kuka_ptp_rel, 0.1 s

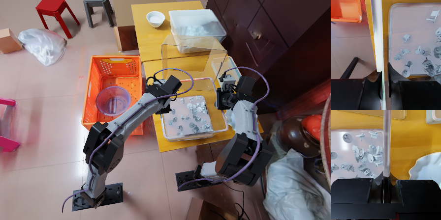R joints -31 88 64 -34 -20 -25, 327 -378 129, 60 4 -80, 0 -100 -5, 6. L joints -46 120 105 -56 -12 -43, 328 -96 112, 37 -8 -92, -3 -100 8, 8. Camera 2 -6 844, 41 -14 -90, -16 -98 8

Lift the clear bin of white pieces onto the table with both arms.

R: PTP_REL {A1 0.00, A2 -0.08, A3 -0.07, A4 0.12, A5 -0.08, A6 -0.08}
R: GRIP(0.0)
L: PTP_REL {A1 -0.06, A2 -0.05, A3 -0.06, A4 0.09, A5 -0.15, A6 -0.06}
L: GRIP(0.0)
